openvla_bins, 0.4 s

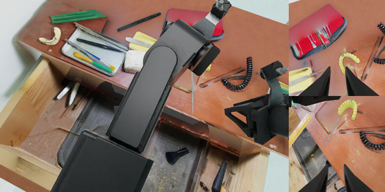R 196 31 474, -51 -12 85, 83 -31 46, 28. L 118 -106 516, 32 -13 94, 75 64 -17, 26. Camera 525, 1 -28 -96

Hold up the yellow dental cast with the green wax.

128 128 128 129 128 127 71 130 130 150 127 128 128 67
